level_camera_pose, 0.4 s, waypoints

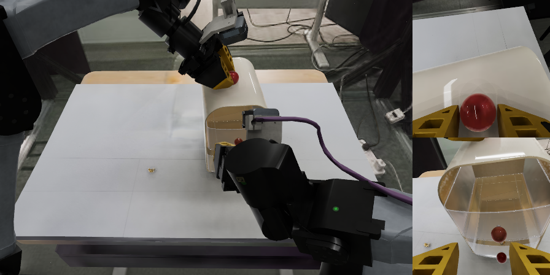R 50 390 332, -21 33 92, 97 17 16, 38. L 38 332 463, 73 67 -13, -16 -1 -99, 26. Camera 559, -1 74 67, 100 1 0
R512598333479533592597517516038 L510583366573567487484499401026

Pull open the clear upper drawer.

R514602332482538591598509516038 L510583366573567487484499401016
